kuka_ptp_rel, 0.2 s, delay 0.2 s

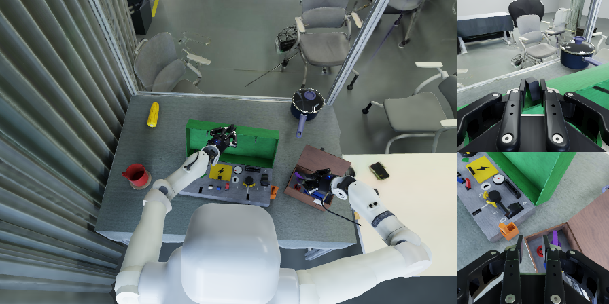R joints -73 -71 97 -93 14 -22 24, 427 -323 223, 45 46 -76, 71 -70 0, 30. L joints -59 2 -72 -44 -26 11 -4, 654 -9 227, 85 -44 -29, -46 -89 -4, 22. Camera -22 -19 1273, 47 2 -88, 5 -100 1

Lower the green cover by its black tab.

R: GRIP(30.4)
L: PTP_REL {A1 3.84, A2 2.44, A3 -1.20, A4 -6.82, A5 -4.53, A6 5.85, A7 6.07}
L: GRIP(0.0)
